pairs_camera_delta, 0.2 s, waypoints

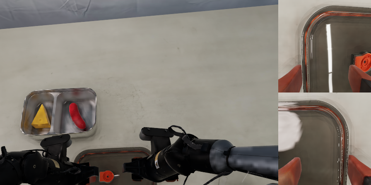R 20 216 672, -31 45 84, 95 11 29, 60. L -153 226 662, 32 40 86, 94 -21 -25, 60. Camera 729, 0 -50 -87

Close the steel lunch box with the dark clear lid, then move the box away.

R: position x=-9 y=-7 z=-5 rotation rx=+1.2 ry=-1.5 rz=+0.9 grip=-1 | L: position x=+2 y=-5 z=-2 rotation rx=+0.7 ry=+0.5 rz=-0.6 grip=+1
